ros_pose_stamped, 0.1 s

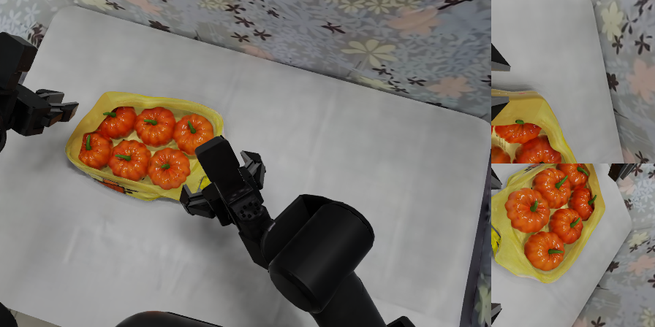R 310 122 140, 47 54 -70, 75 -66 -1, 107. L 353 436 122, 52 -16 -84, -30 -95 0, 29. Camera 157 16 850, 25 8 -97, 29 -96 0
right_pose: {position: {x: 0.3097, y: 0.1215, z: 0.1405}, orientation: {x: -0.843, y: -0.377, z: -0.350, w: 0.161}}
right_gripper: {position: 0.1066}
left_pose: {position: {x: 0.3532, y: 0.4357, z: 0.1218}, orientation: {x: 0.948, y: -0.144, z: 0.281, w: 0.044}}
left_gripper: {position: 0.0288}

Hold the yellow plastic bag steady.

right_pose: {position: {x: 0.3091, y: 0.1373, z: 0.1370}, orientation: {x: -0.838, y: -0.390, z: -0.346, w: 0.162}}
left_pose: {position: {x: 0.3532, y: 0.4357, z: 0.1218}, orientation: {x: 0.948, y: -0.144, z: 0.282, w: 0.044}}
left_gripper: {position: 0.0282}
